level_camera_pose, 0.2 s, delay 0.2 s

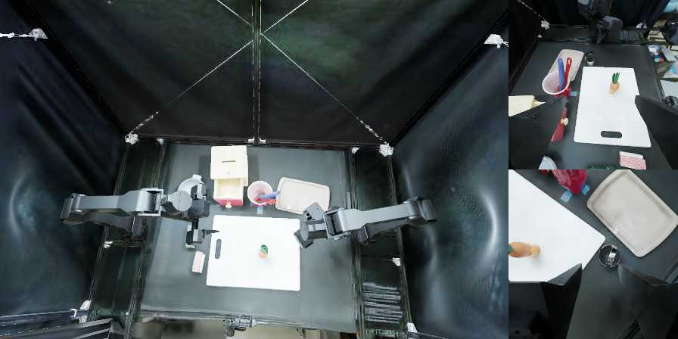R 202 1087 232, -23 94 23, 83 7 55, 44. L -131 956 233, 77 64 -1, -1 0 -100, 85. Camera 1250, -1 92 39, 100 1 0
R550772308477594523583507555044 L467739308577564499499500400085

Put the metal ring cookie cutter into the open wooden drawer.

R552775308481595526587505549044
